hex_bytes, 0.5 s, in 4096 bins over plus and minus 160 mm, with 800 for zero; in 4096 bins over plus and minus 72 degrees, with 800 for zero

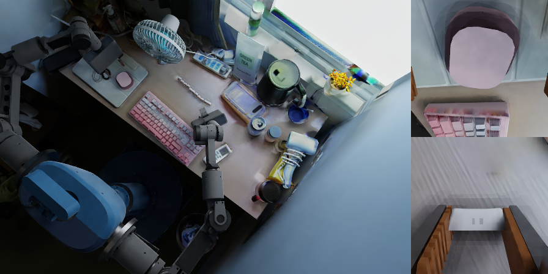R -17 1402 323, -21 88 42, 90 0 43, 25. L -396 1316 512, 18 96 -20, 70 1 71, 67. Camera 1421, -1 99 16, 100 1 0

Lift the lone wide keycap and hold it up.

A14661852800800800B89800800800800800800000
